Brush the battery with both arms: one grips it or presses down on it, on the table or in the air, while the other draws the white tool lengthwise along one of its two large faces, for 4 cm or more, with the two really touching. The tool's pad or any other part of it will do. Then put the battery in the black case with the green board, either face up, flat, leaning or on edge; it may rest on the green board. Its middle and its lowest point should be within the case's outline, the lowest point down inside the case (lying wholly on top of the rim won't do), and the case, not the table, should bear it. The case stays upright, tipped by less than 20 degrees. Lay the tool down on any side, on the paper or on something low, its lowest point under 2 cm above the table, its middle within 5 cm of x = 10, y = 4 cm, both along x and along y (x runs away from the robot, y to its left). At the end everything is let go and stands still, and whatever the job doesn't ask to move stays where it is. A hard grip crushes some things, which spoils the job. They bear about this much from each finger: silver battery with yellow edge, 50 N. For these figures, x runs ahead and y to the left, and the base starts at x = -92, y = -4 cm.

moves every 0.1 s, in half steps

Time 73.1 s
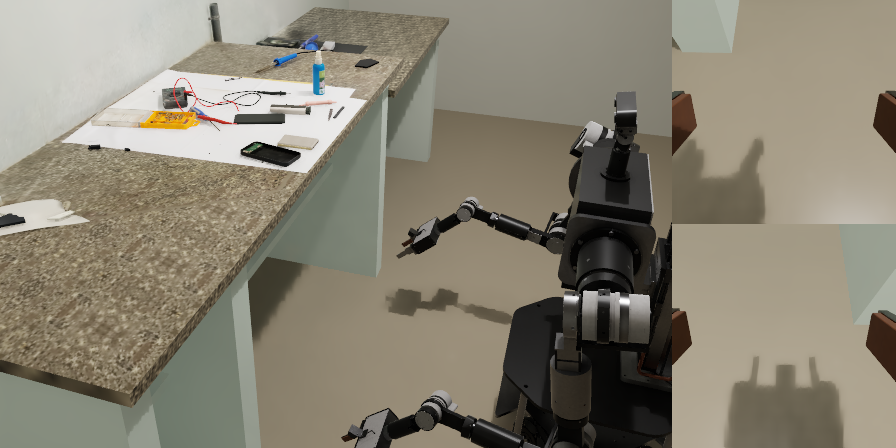C531 R563864799431568524532499595074e696826757 L504877572429566525531498595074e635829522 E500510

R500486500e500486500 L500486500e500486500 B500500502
R500472500e500472500 L500472500e500472500
R500464500e500464500 L500464500e500464500
R500464500e500464500 L500464500e500464500
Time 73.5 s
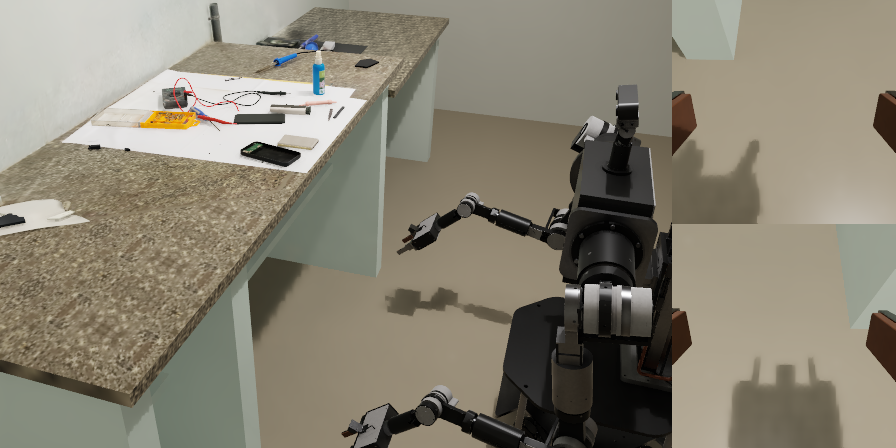C531 R563858799431568524532499595074e696821757 L503871572429566525531498595074e635824522 E500510

R500464500e500464500 L500466500e500464500
R500464500e500464500 L500466500e500464500
R500464500e500464500 L502464499e500466500
R500464500e500466500 L500464500e500466500
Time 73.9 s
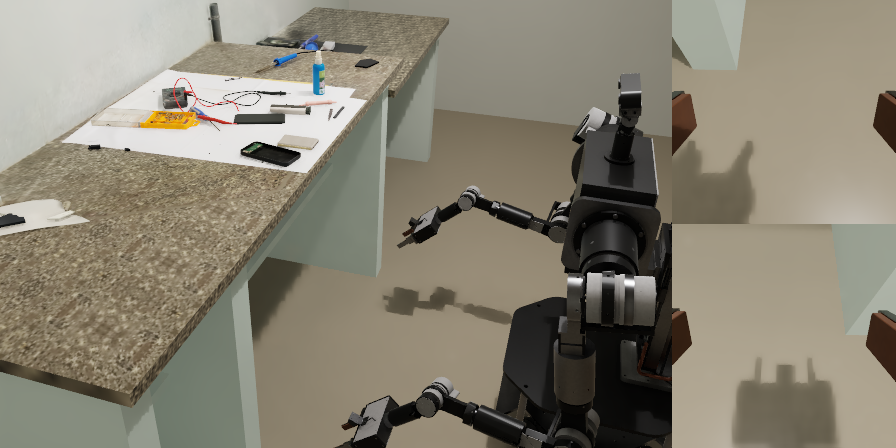C531 R563851799431568524532499595074e696814757 L503864572429566525531498595074e635817522 E500510

R500466500e500466500 L500466500e500466500
R500466500e500464500 L502466499e500464500
R500464500e500464500 L500464500e500464500
R500464500e500464500 L500464500e500464500
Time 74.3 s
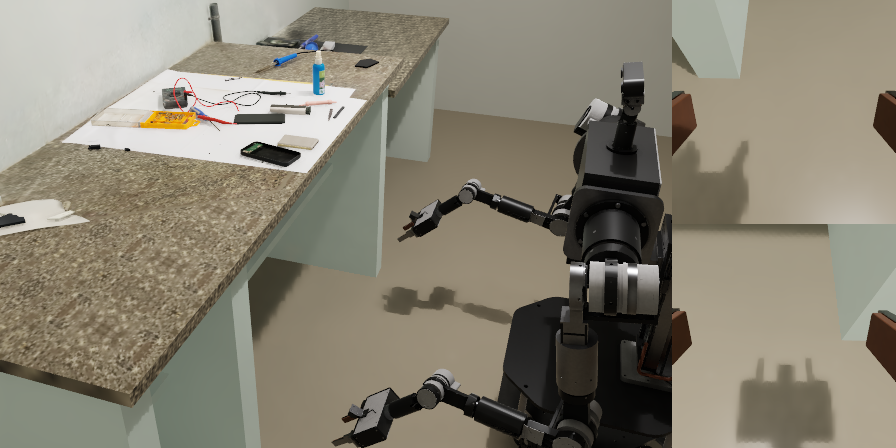C531 R563845799431568524532499595074e696807757 L504857572429566525531498595074e635811522 E500510

R500464500e500464500 L500466500e500464500
R500464500e500464500 L500466500e500464500
R500464500e500466500 L500464500e500466500
R500464500e500466500 L500464500e500466500
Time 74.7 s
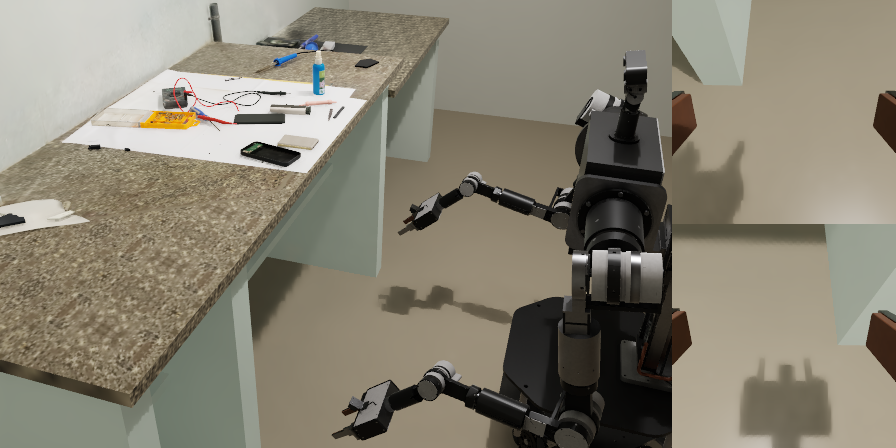C531 R563837799431568524532499595074e696800757 L504850572429566525531498595074e635804522 E500510

R500466500e500464500 L500466500e500464500
R500464500e500464500 L500466500e500464500
R499464498e500464500 L500464500e500464500
R499466498e500464500 L500464500e500464500
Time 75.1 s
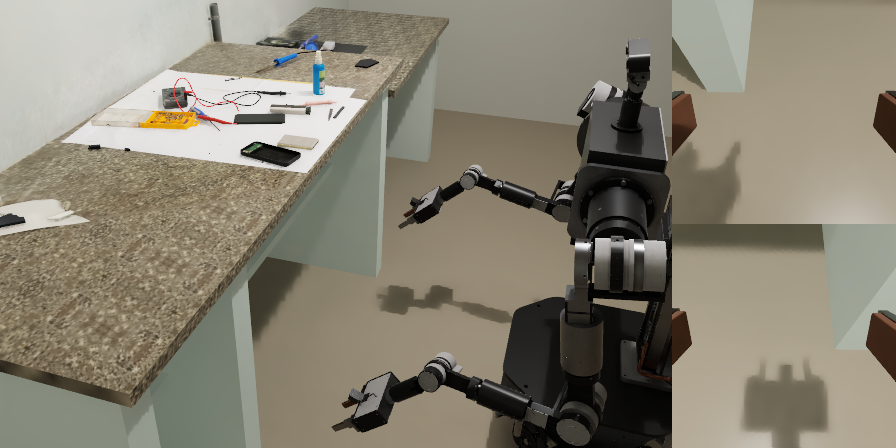C531 R563830799431568524532499595074e696793757 L504843572429566525531498595074e635796522 E500510

R500464500e500464500 L500464500e500466500
R500464500e500466500 L500464500e500466500
R500464500e500466500 L500466500e500466500
R500464500e500464500 L500466500e500464500
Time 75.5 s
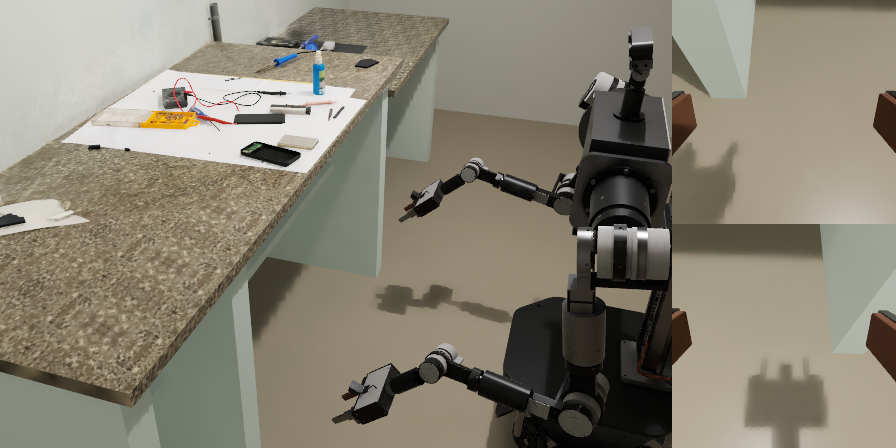C531 R563823799431568524532499595074e696786757 L504837572429566525531498595074e635790522 E500510

R500466500e500464500 L500464500e500464500
R500466500e500464500 L500464500e500464500
R500464500e500464500 L500464500e500464500
R500464500e500464500 L500464500e500464500
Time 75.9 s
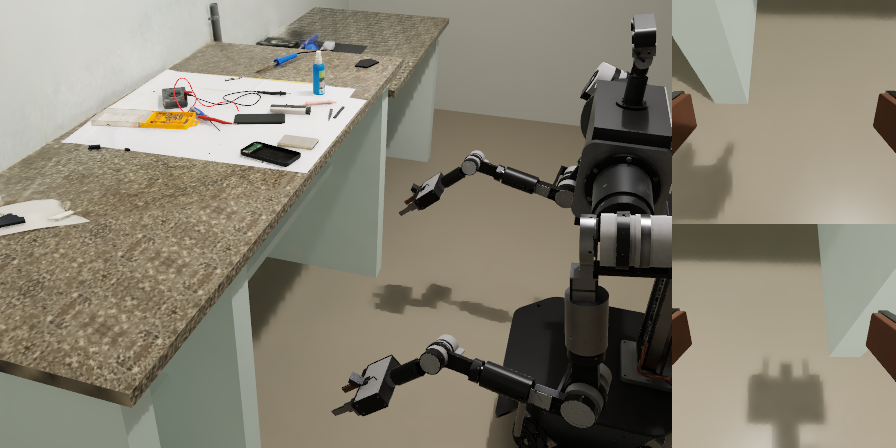C531 R563816799431568524532499595074e696779757 L504829572429566525531498595074e635782522 E500510

R500464500e500464500 L500466500e500466500
R500464500e500466500 L502466499e502466499
R500464500e500464500 L502464499e500464500
R500464500e500464500 L500464500e500464500
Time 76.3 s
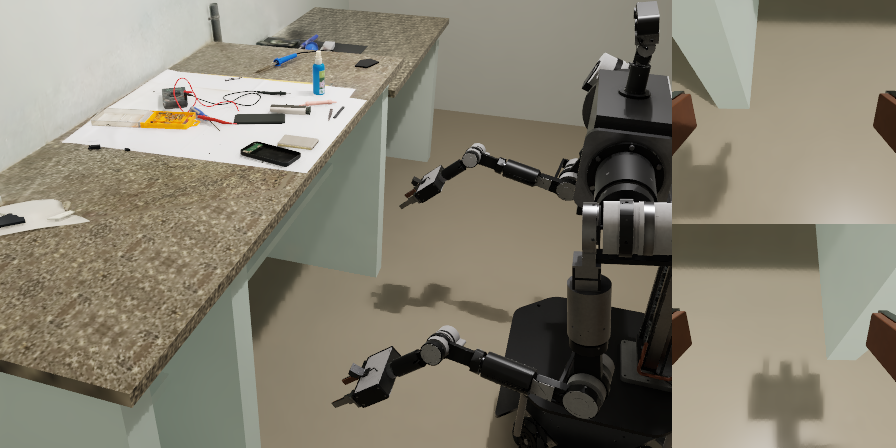C531 R563809799431568524532499595074e696772757 L504822572429566525531498595074e635776522 E500510

R500464500e500464500 L500464500e500464500
R500466500e500466500 L500466500e500466500
R500466500e500466500 L500466500e500466500
R500464500e500464500 L500464500e500464500
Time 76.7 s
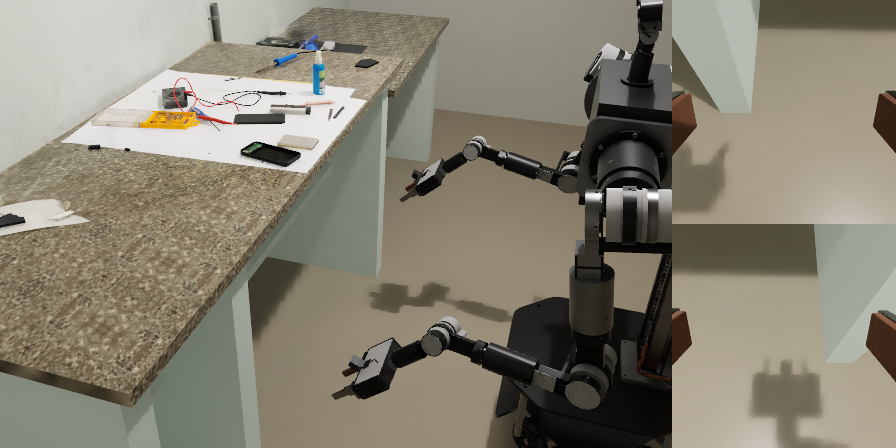C531 R563803799431568524532499595074e696765757 L504815572429566525531498595074e635769522 E500510

R500464500e500464500 L500464500e500464500
R500464500e500464500 L500464500e500464500
R500464500e500464500 L500466500e500464500
R500464500e500464500 L500466500e500464500
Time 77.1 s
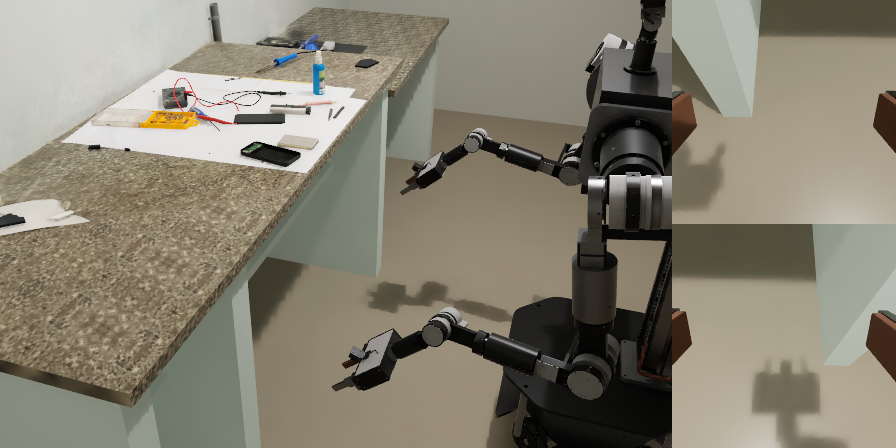C531 R563796799431568524532499595074e696759757 L504809572429566525531498595074e635762522 E500510

R500466500e500466500 L500464500e500466500
R500466500e500466500 L500464500e500466500
R500464500e500464500 L500464500e500464500
R500464500e500464500 L500464500e500464500
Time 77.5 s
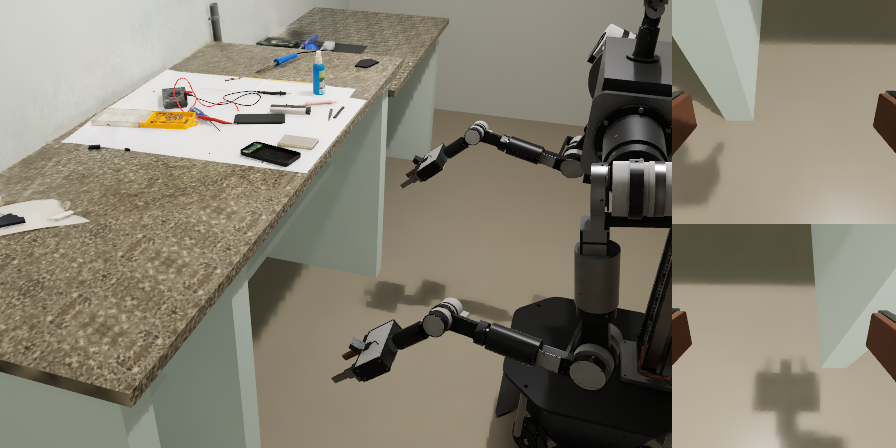C531 R563788799431568524532499595074e696752757 L504801572429566525531498595074e635755522 E500510

R500464500e500464500 L500466500e500464500
R500470500e500470500 L500470500e500470500
R500484500e500484500 L500482500e500484500
R500494500e500494500 L500494500e500494500
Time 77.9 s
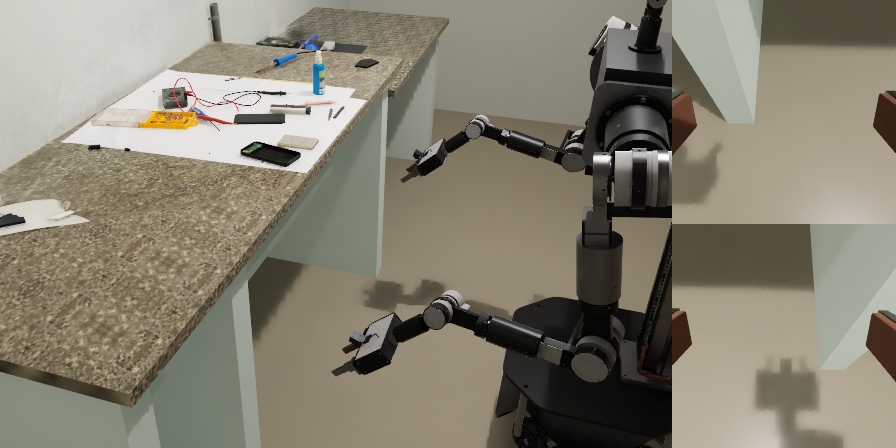C531 R563784799431568524532499595074e696747757 L504797572429566525531498595074e635750522 E500510

Re500498500 Le500498500
Re500498500 Le500498500
Re500498500 Le500498500
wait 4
R495482487 L507478514
R493464473501498502500 L514458527499500496500
R487438456499496504500 L521428548498500494500
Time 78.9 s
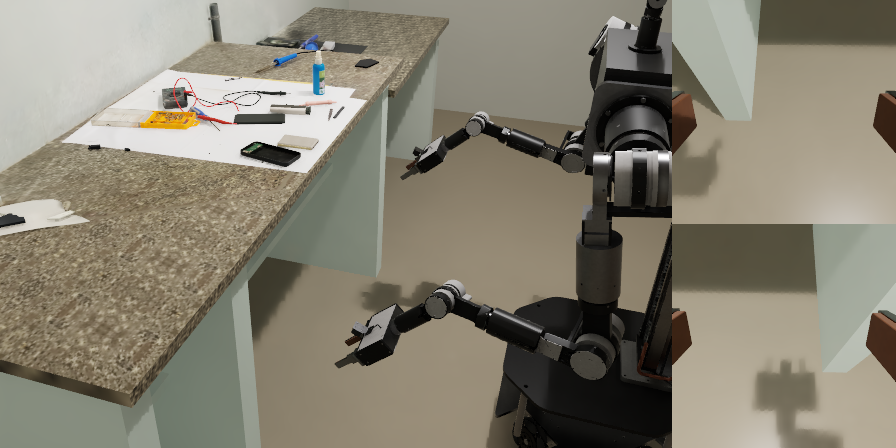C531 R562778794430567524531499595074e694747756 L506790576431568524531498595074e635750526 E500510

R481418441499494504500 L527402565498500494500
R479408433502494506500 L529394570497500492500
R478406431502494506500 L529392570497500492500
R478404431500494506500 L530390574498500494500
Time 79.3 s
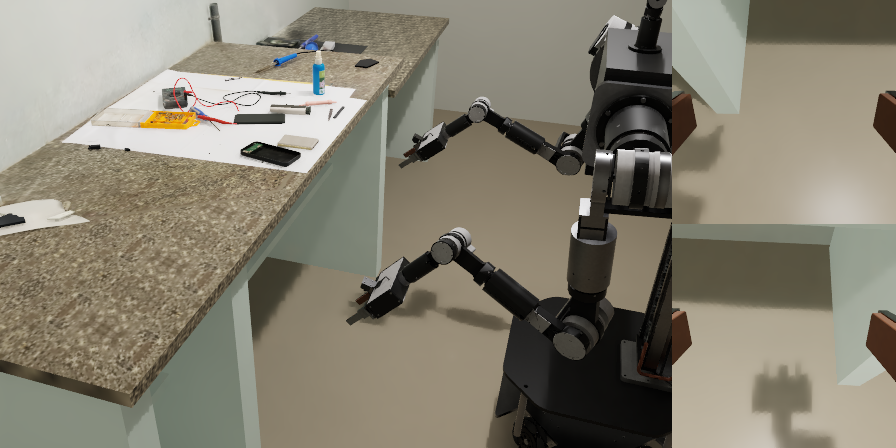C531 R558759780426564521527499596074e688746751 L513768591436573521530499595074e629749541 E500510

R478404431500494506500 L530390572498500494500e441486563
R477404429500494506500 L530390574499500492500e425480558
R476402432501494508500 L530388572497500492500
R478402431502494506500 L528388573498500494500
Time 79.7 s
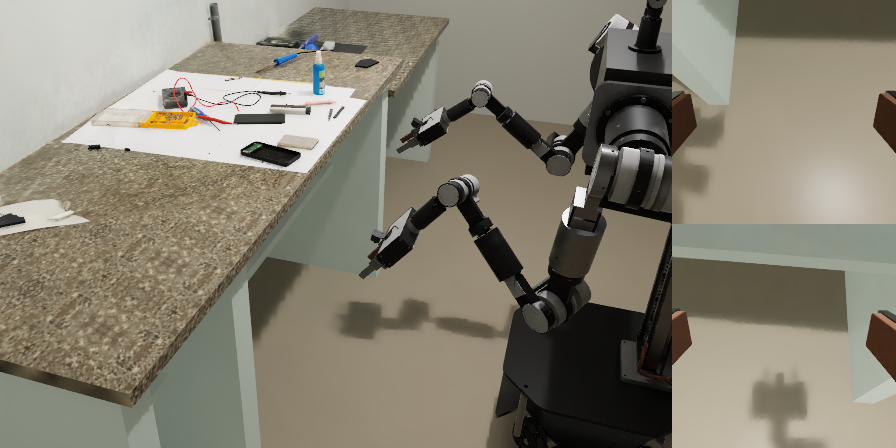C531 R554738765423561518522500597074e678744745 L521745606441578519530499595074e615744558 E500510

R479402429502496506500 L528388575498500494500e413452573
R477402429501494508500 L530390572497500492500e404444563
R477404429500492506500 L527390571498502494500
R477404428500494506500 L528390575498500494500
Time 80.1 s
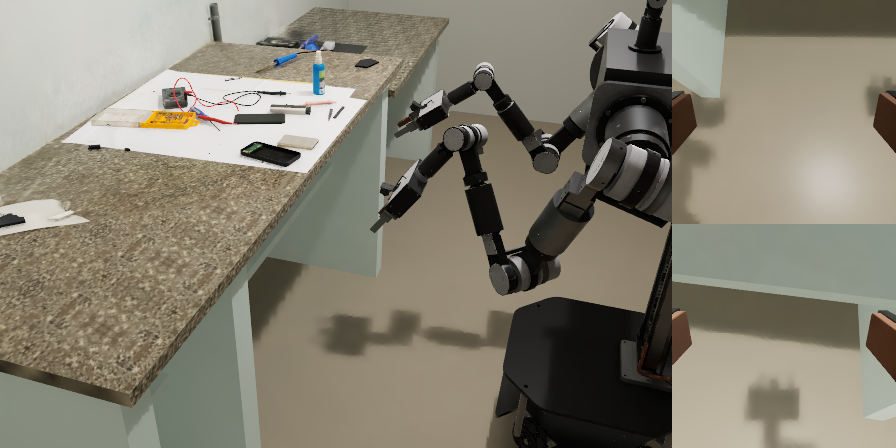C531 R549718749420558515518500598074e664738738 L528722621446582517530500595074e599731576 E500510

R477404428501494508500 L532394574497498491500e434412584
R477410429500494506500 L532398578499500492500e430408567
R477416429499496504500 L526400576499502498500
R477420428501496504500e437452490 L531410576499500496500
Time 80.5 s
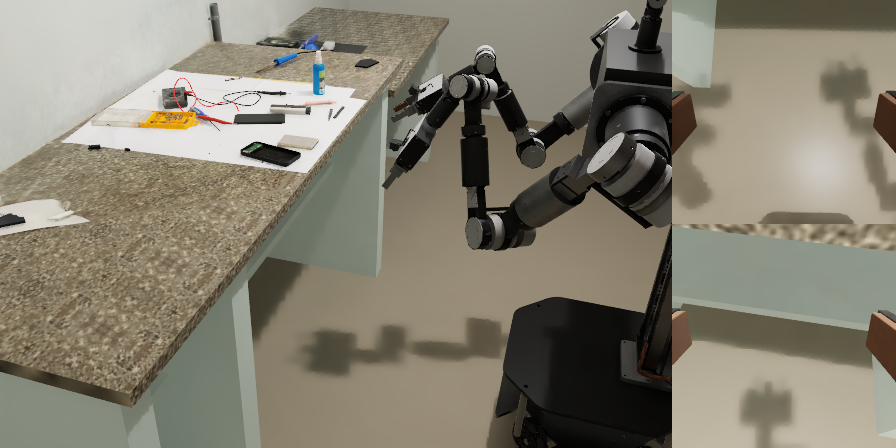C531 R544699733417555512514500599074e651729731 L536701638451586515529500596074e585711591 E500510

R476422426501496504500e440450498 L532414578499500496500e418392527
R476424430502496506500 L530418579497500497500e421384521
R477428429500494506500 L529422577497500497500
R485446446e458458502 L522440558
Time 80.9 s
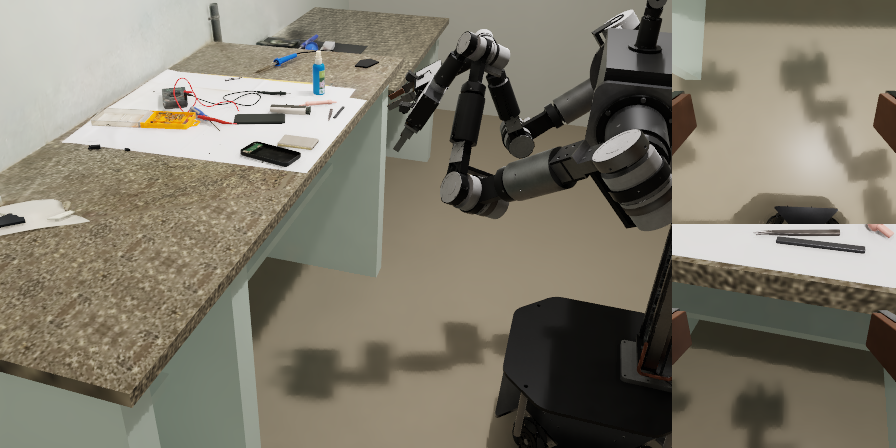C531 R540685720415552509511500599074e640720728 L542687654454588514529500596074e572690596 E500510

R489464463e466468518 L516458541499500498500e467424507
R493480486 L507478519e478454499
R499494496 L498490501
hold
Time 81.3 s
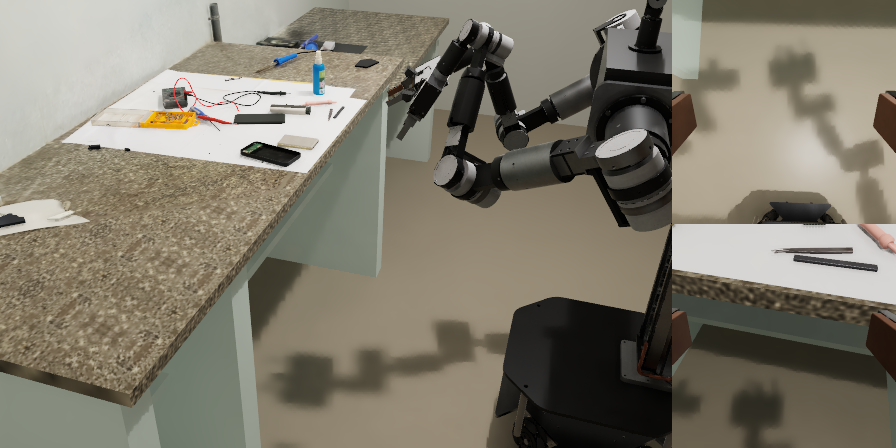C531 R539680715415552509511500599074e635716730 L544681659455588514529500596074e568680597 E500510

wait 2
B505500500
B510500500
B515501500
B518501500
B519501500
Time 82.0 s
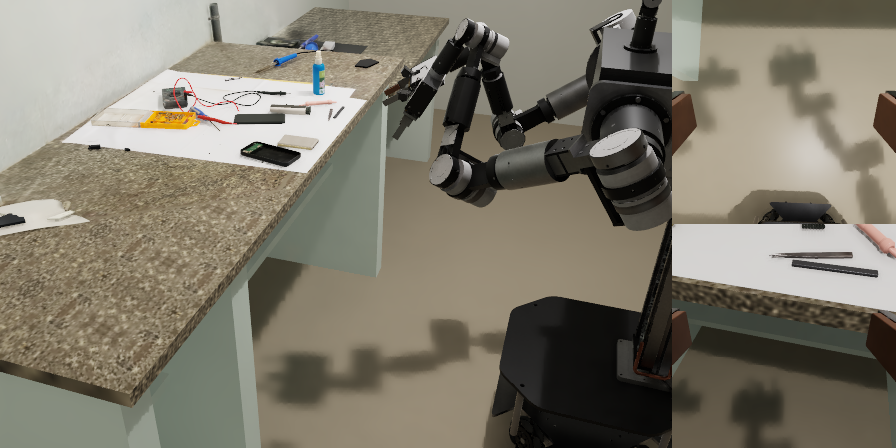C531 R536680716415552509511500599074e633716731 L541681660455588514529500596074e565680598 E500510

B519501500
B520502500
B520502500
B520502500
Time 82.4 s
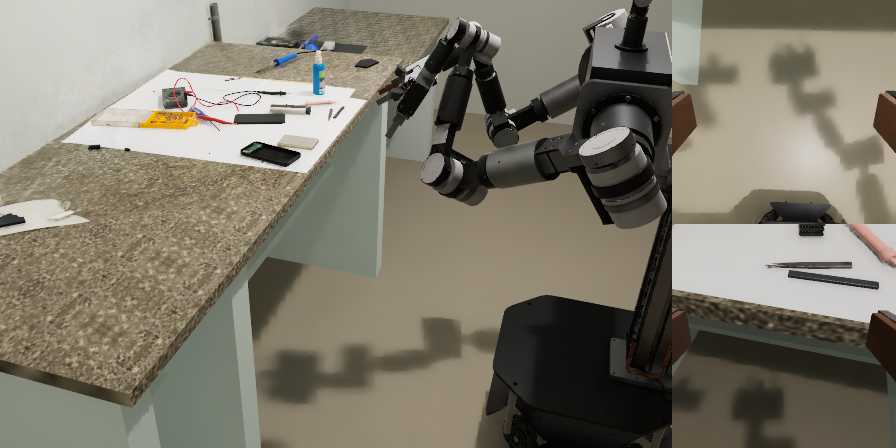C531 R531680718415552509511500599074e628716733 L537681661455588514529500596074e560680600 E500510

B520502500
B520502500
B519503500
B519503500
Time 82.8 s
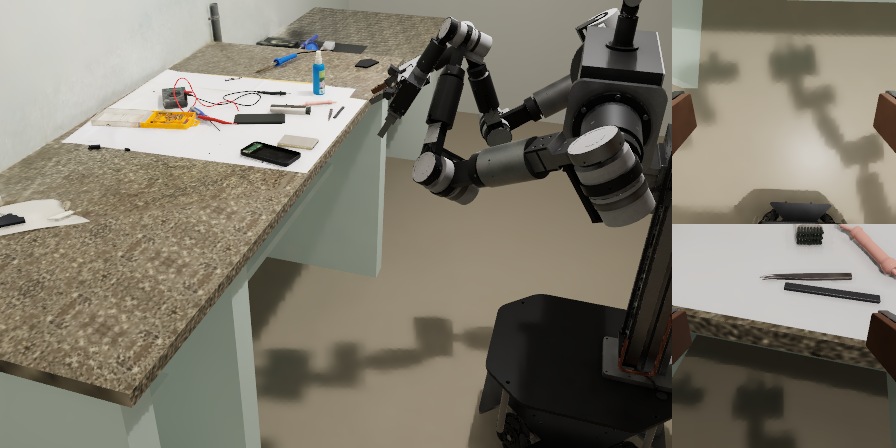C531 R526680719415552509511500599074e624716734 L532681663455588514529500596074e556680601 E500510

B519503500
B520503500
B520502500
B520502500
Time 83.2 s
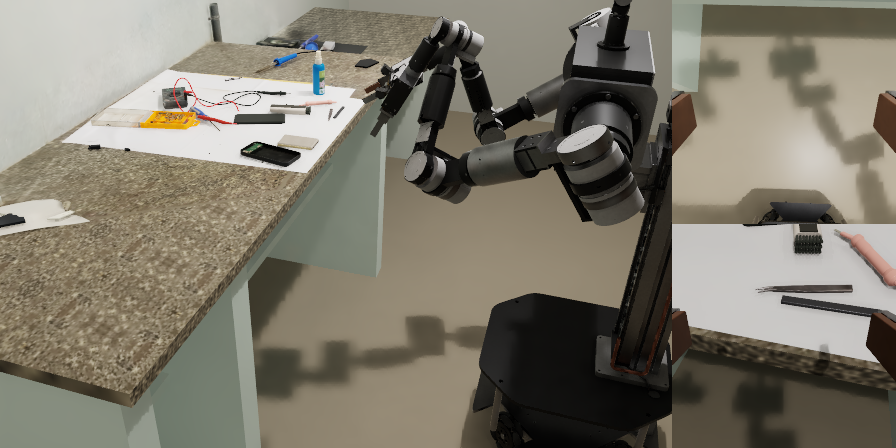C531 R522680721415552509511500599074e619716735 L527681664455588514529500596074e551680603 E500510

B520502500
B520503500
B520503500
B520503500
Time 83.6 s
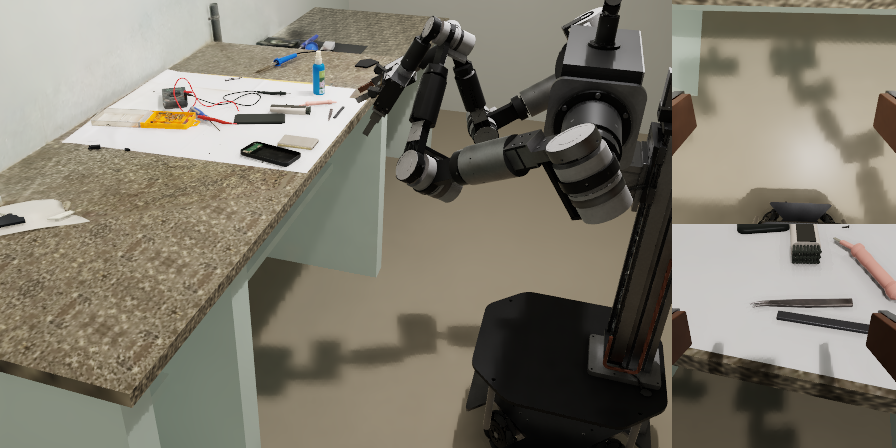C531 R518680722415552509511500599074e615716737 L523681665455588514529500596074e547680604 E500510

B519503500
B519502500
B519502500
B520502500
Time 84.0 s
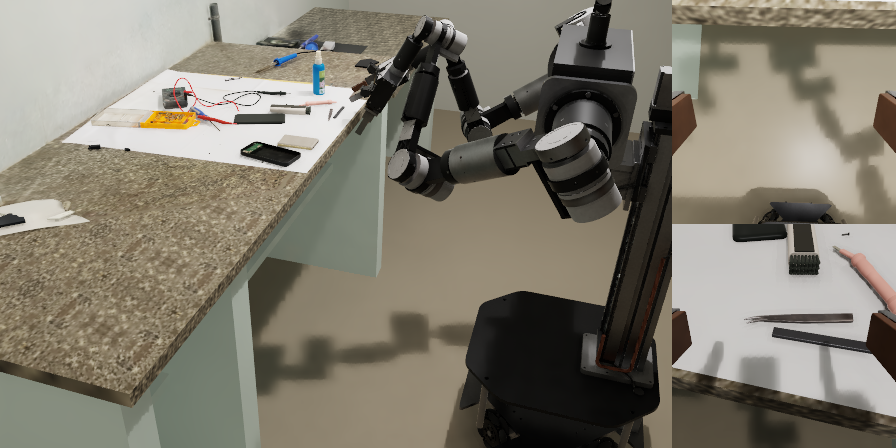C531 R513680723415552509511500599074e610716738 L518681667455588514529500596074e542680605 E500510

B520503500
B520503500
B520503500
B520503500
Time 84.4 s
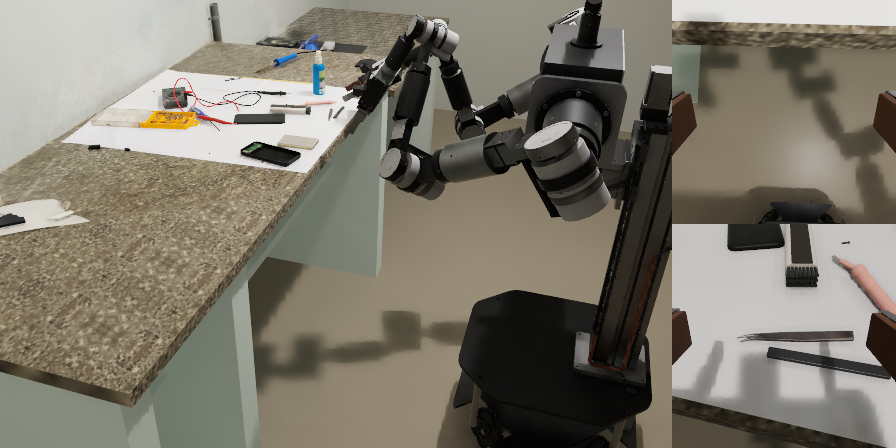C531 R508680725415552509511500599074e605716739 L513681668455588514529500596074e537680607 E500510

B520502500
B519502500
B519502500
B519503500
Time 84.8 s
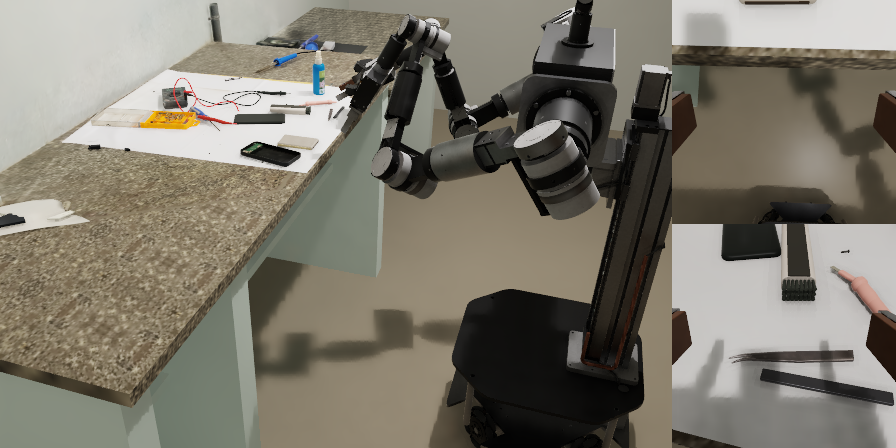C531 R503680726415552509511500599074e600716741 L509681670455588514529500596074e532680608 E500510

B520503500
B520503500
B520503500
B520502500
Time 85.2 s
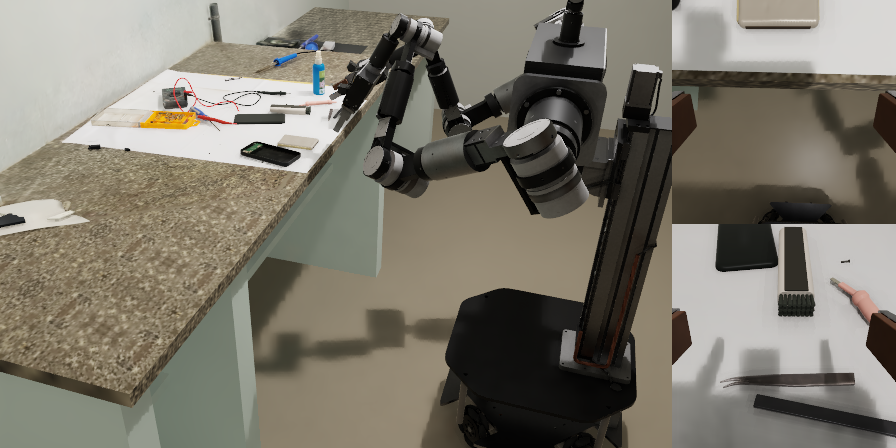C531 R498680727415552509511500599074e596716742 L504681671455588514529500596074e528680609 E500510

B520502500
B520502500
B520503500
B520503500
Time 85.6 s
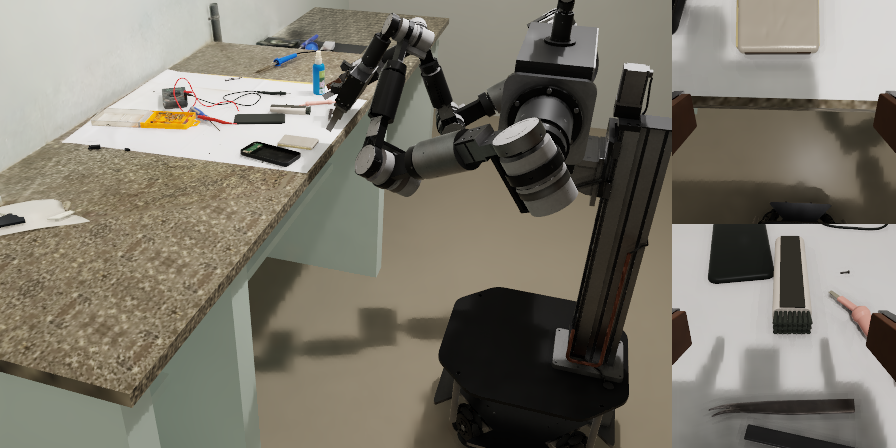C531 R494680729415552509511500599074e591716744 L499681672455588514529500596074e523680611 E500510

B519503500
B519503500
B519502500
B520502500
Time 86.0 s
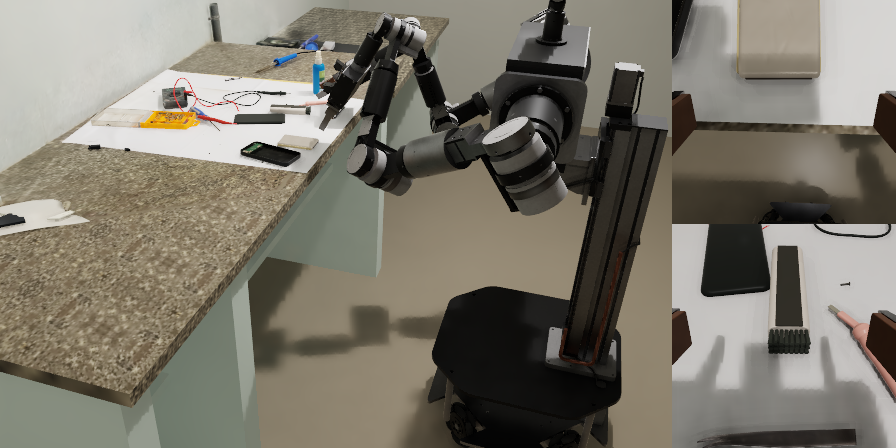C531 R489680730415552509511500599074e586716745 L495681674455588514529500596074e518680612 E500510

B520502500
B520503500
B520503500
B520503500
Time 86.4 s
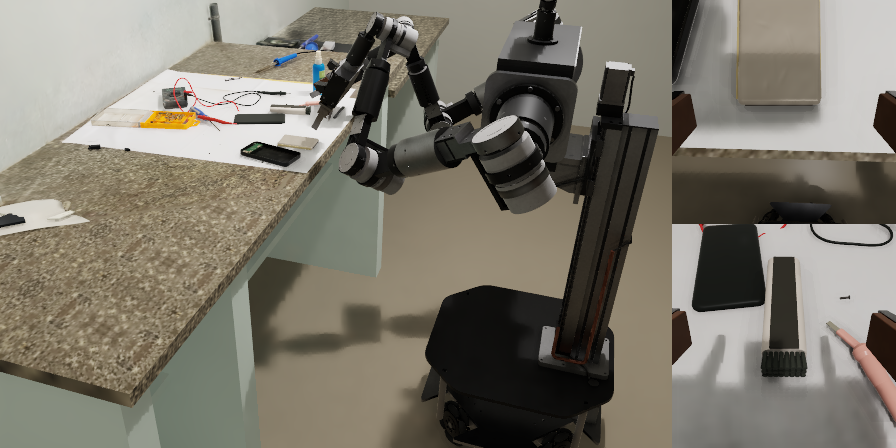C531 R485680731415552509511500599074e582716746 L491681675455588514529500596074e514680613 E500510

B520503500
B515502500
B510502500
B505502500
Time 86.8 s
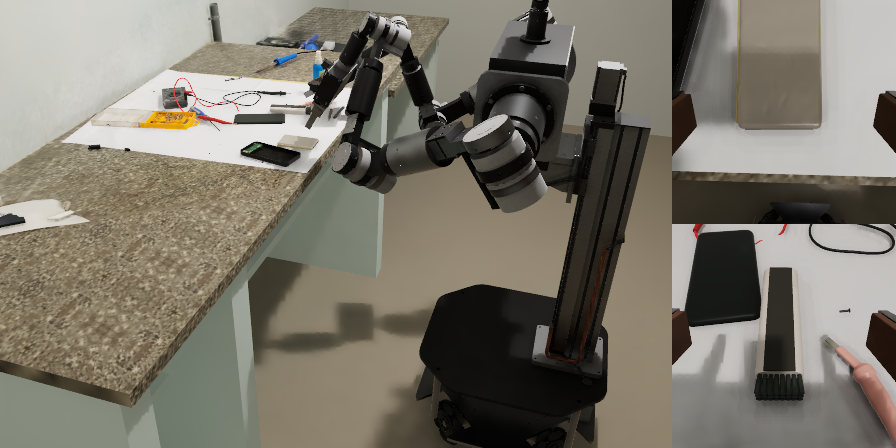C531 R481680733415552509511500599074e578716747 L486681676455588514529500596074e510680615 E500510

hold
hold
hold
R485518501501498502483 L492518501
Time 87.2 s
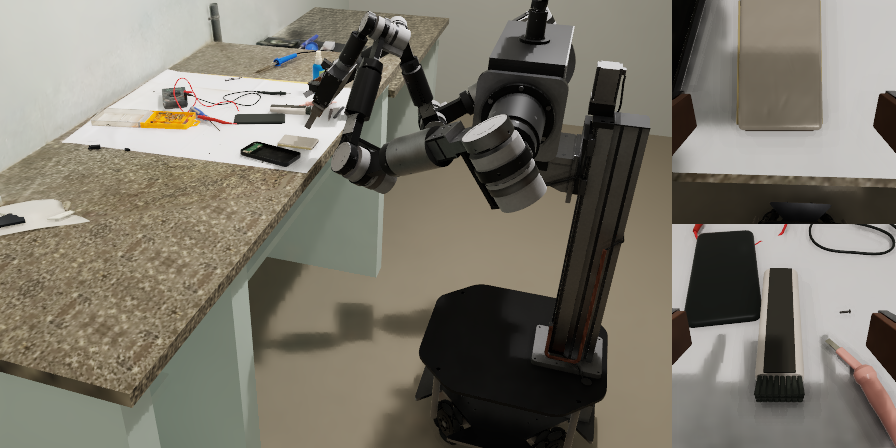C531 R480681732415551509510500599069e578716748 L486682676455588514529500596074e510681614 E500510

R471536502501498502483 L485538501
R470546504502500499493 L481550500
R468548505e509512531 L479554501e475516460
R478540503e506508534 L487542500e473504465
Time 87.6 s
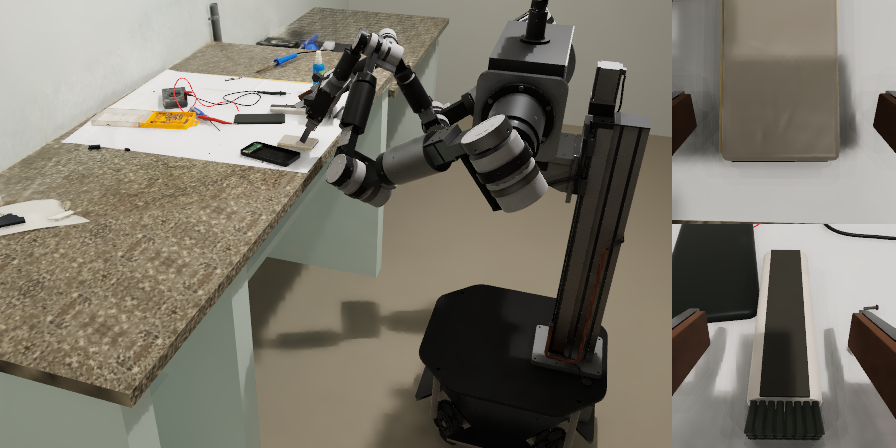C531 R473690733414551509510500600059e581720751 L482692677455588514530500596074e507686608 E500510

R489530504 L492524496
R492526501 L499520498
R492526503 L500520500
R496516501e502502516 L500512500
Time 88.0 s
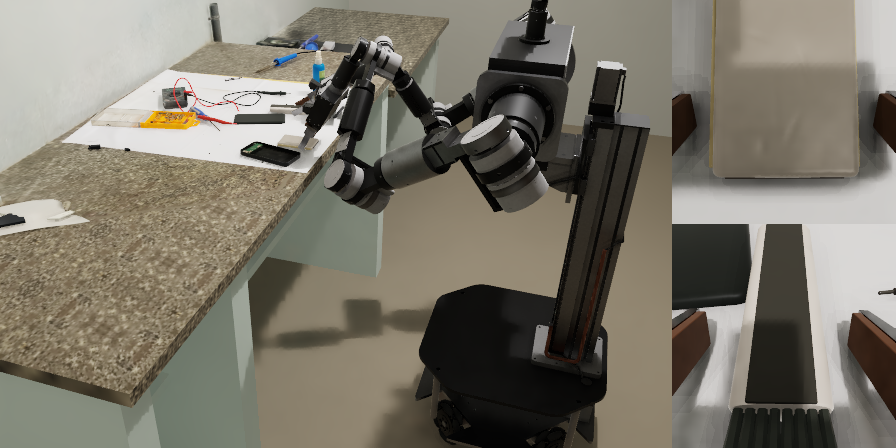C531 R471696733414551509510500599058e583722753 L482696677455588514530500596074e506687606 E500510

Re496496514 Le494494494
Le492492494
hold
hold
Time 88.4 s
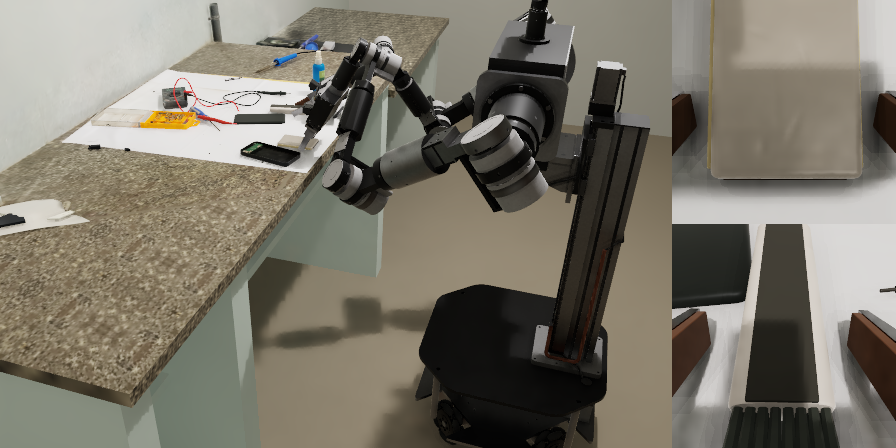C531 R471696733414551509510500599058e583722755 L482697677455588514529500596074e505687605 E500510

hold
R501500502500500500467 L500498500500500500474
R501500502500500500467 L500498500500500500474
R501500502499500498488 L500500500500500500489
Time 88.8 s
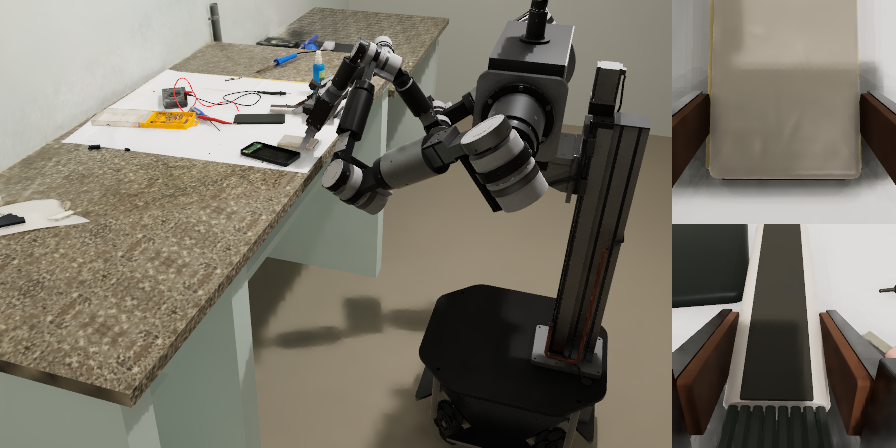C531 R471696733414551509510500600032e583722755 L482697677455588514529500596060e505687605 E500510

R500500500500500500494 L500500500500500500489
R498498501500500500494 L500498500500500500489
R500500500500500500494
R500480500500500500504 L498480501
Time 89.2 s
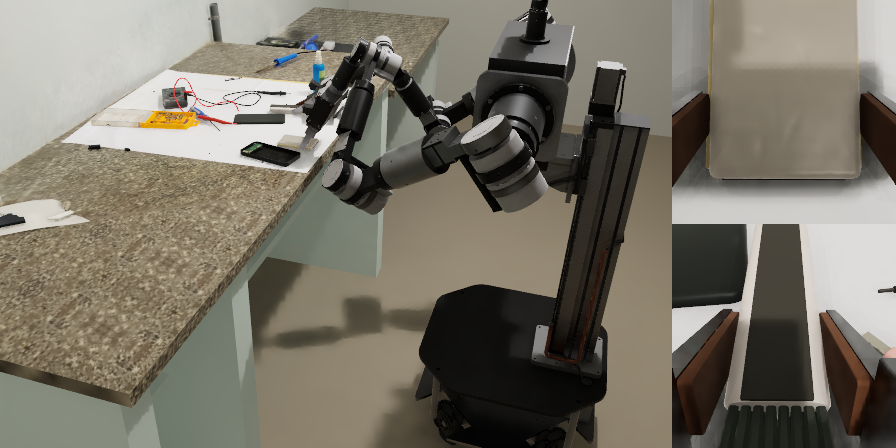C531 R471695733415551509510500599032e582721755 L482696677455588514529500596060e504686605 E500510

R500460500 L496460499
R504454482501490502500 L491468499496522501490
R509456465501480502500 L486482496494542500490
R516464437500460500500 L478488493492558501490
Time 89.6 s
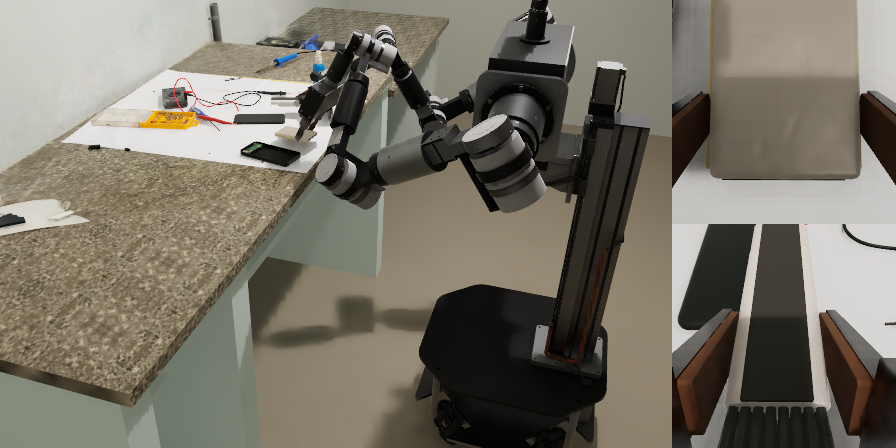C531 R473687727414552498497499600032e578717755 L479691676459589521551504586060e500682601 E500510

R523470409500442500500 L474490492490572501490
R526474406498440501500 L471490489488572502490
R526476406498438501500 L471490489488572502490
R525476409500440500500 L471492489489572500490
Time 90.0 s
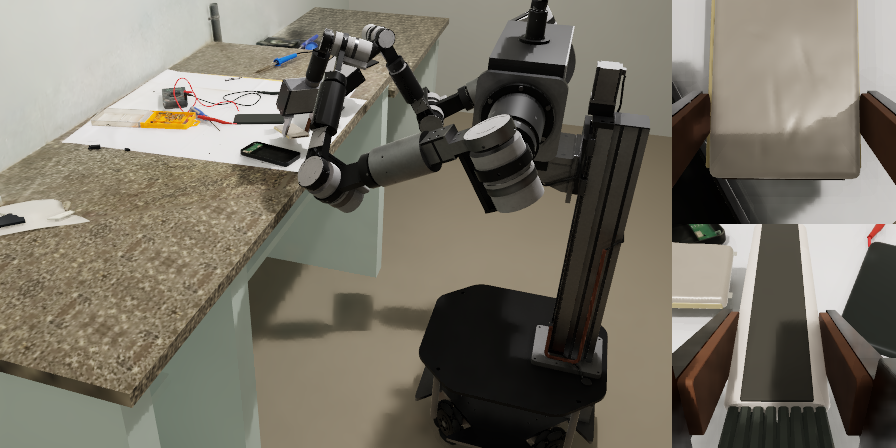C531 R479682705426552458451500587032e576714757 L474689675475591533590510542060e491677589 E500510

R524476411501442502500 L471492489489572500490e481476471
R513486428501462502500 L473490490488572502490e488474485
R504494444500482500500 L476490492489572500490
R496500453500492500500 L478492493492554501490
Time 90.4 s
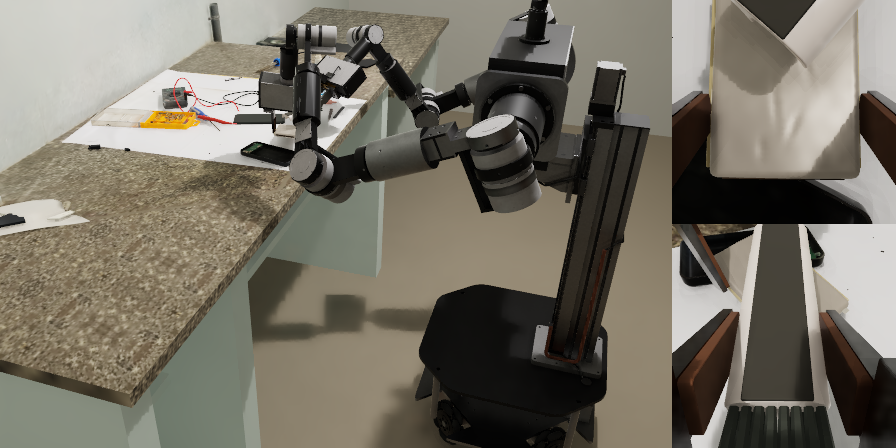C531 R481680690438552441431500572032e573710755 L468688673493594534599512488060e488670585 E500510

R491504461 L483494495494536502490
R495502479 L492496496497518499490e505496513
R501498496 L497496499e507508513
hold
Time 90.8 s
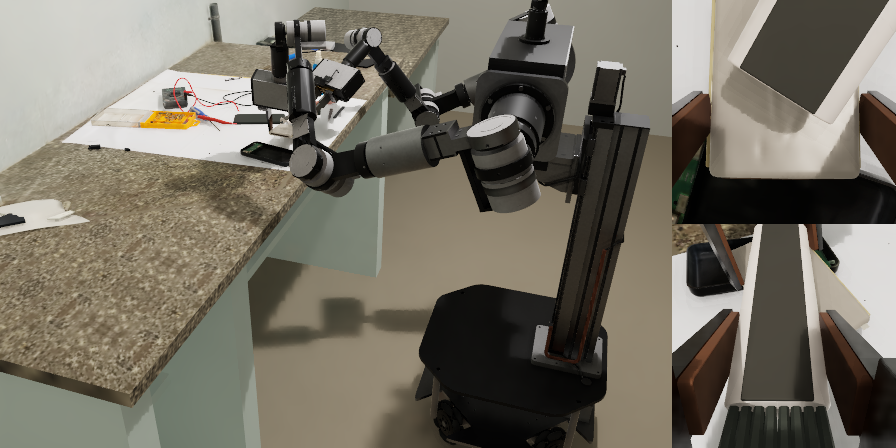C531 R481681686438552440430500572032e572709753 L467687672497595533597511477060e488668585 E500510

hold
hold
R496502495
R494508489
R495510493
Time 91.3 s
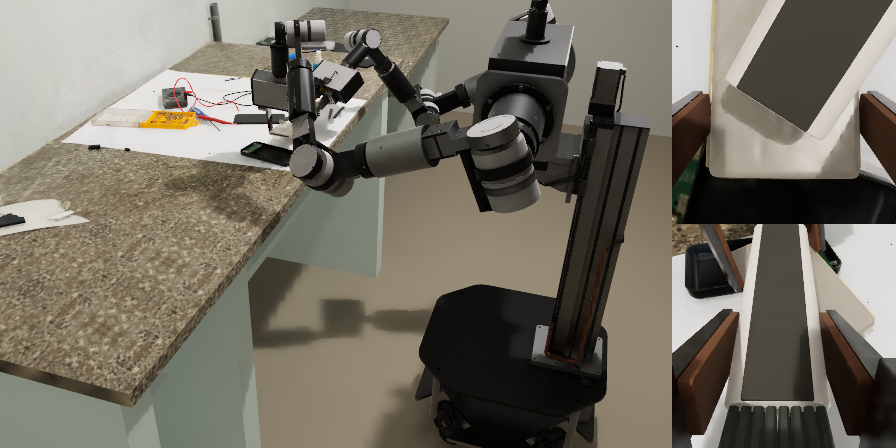C531 R480681685438551440430500572032e572710752 L467687672497595533597511477060e488668585 E500510

R498510501
R501508508
R503508514
R505508520
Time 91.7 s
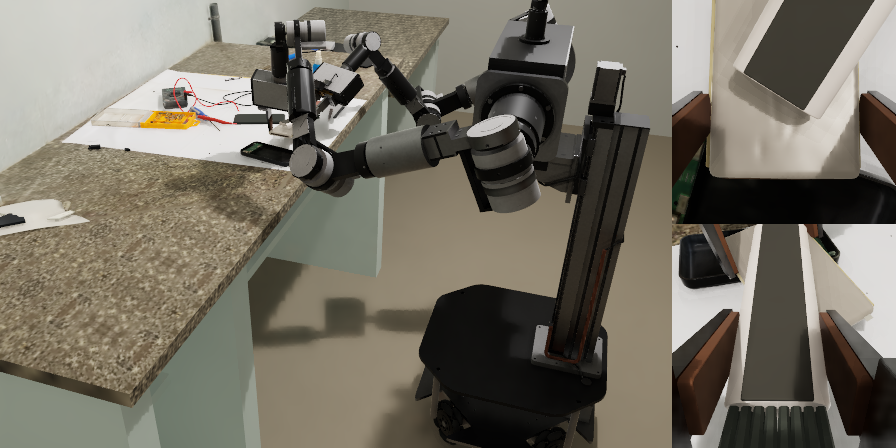C531 R480684687438551440430500572032e574711753 L467687672497595533597511477060e488668585 E500510

R504506524e505506528
R505506528e506506530
R504508530
R505508528
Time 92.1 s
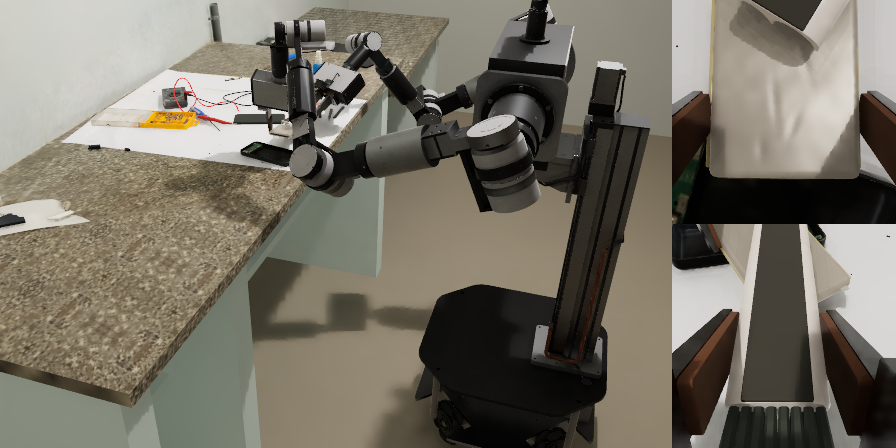C531 R481685693438551440430500572032e575713758 L467687672497595532597511477060e488668585 E500510

R505508528
R505508528
R505508526
R503506520
